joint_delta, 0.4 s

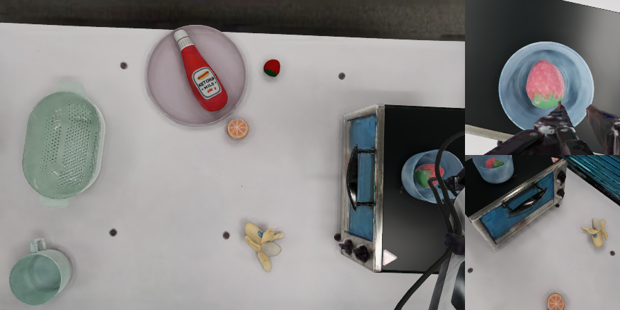R joints -22 11 -22 -106 6 118 34, 458 -413 313, 1 -4 -100, -98 -19 0, 19. Camera 499 29 1055, 4 -3 -100, 2 -100 3

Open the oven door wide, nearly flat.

R600412553315374633815501
